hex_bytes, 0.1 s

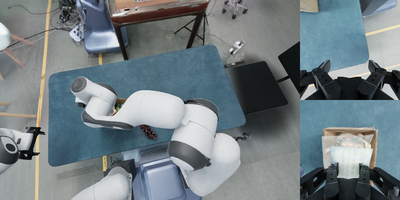R -283 829 224, -1 100 0, 7 0 100, 38. L -554 735 8, 0 100 -4, -3 -4 -100, 85. Camera 1022, 0 95 31, 100 0 0

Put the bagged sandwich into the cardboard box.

800800835800800800FFF800800800800800800005
